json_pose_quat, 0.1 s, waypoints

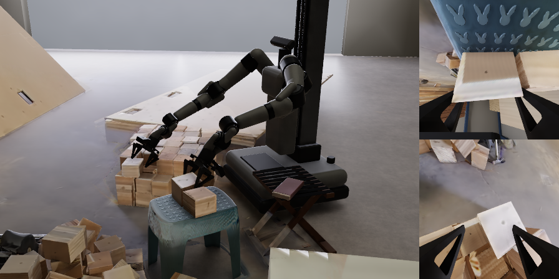R 670 -148 237, 64 21 -74, 57 -78 27, 90. L 572 407 362, 61 17 -78, -22 98 5, 87. Camera 972 1779 1050, -31 -89 -34, -95 33 0
{"right": {"position": [0.670, -0.148, 0.237], "rotation": [0.016, 0.871, 0.333, 0.361], "gripper": 0.090}, "left": {"position": [0.572, 0.407, 0.362], "rotation": [0.330, -0.095, 0.938, 0.059], "gripper": 0.087}}

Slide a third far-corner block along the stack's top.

{"left": {"position": [0.571, 0.406, 0.362], "rotation": [0.329, -0.096, 0.938, 0.059], "gripper": 0.047}}
